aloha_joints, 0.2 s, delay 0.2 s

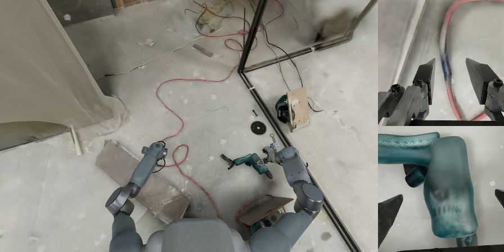R joints -14 41 -50 37 51 -28 -43, 508 -486 92, 19 23 -95, 41 -90 -14, 101. L joints 26 -70 20 -53 -124 -10 -71, 529 237 64, 6 16 -99, 96 -28 2, 36. Camera 78 17 1524, 45 -1 -90, -3 -100 0
[0.452, -1.214, 0.344, -0.926, -2.167, -0.170, -1.242, 0.35, -0.239, 0.711, -0.872, 0.649, 0.882, -0.488, -0.747, 1.00]

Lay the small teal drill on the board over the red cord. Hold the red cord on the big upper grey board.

[0.440, -1.263, 0.365, -0.768, -2.177, -0.139, -1.147, 0.29, -0.259, 0.892, -0.892, 0.354, 0.863, -0.368, -0.813, 1.00]
